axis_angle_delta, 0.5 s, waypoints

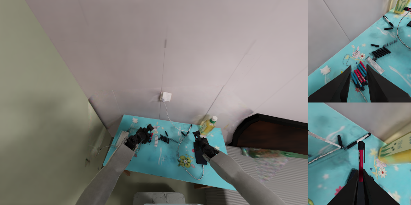R 504 -294 82, 69 -1 -72, 28 -91 29, 9. L 527 93 173, 62 -48 -61, -73 -65 -23, 33. Base. Camera 157 61 944, 65 0 -76, 0 -100 1

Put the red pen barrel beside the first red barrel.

right position: -4.6 3.7 -0.1; rotation: -0.60 -0.40 0.69 31.5; gripper: 0.0
left position: -3.0 -8.2 -2.0; rotation: 0.12 -0.08 -0.99 20.7; gripper: 3.4
base: 0.0 0.0 0.0
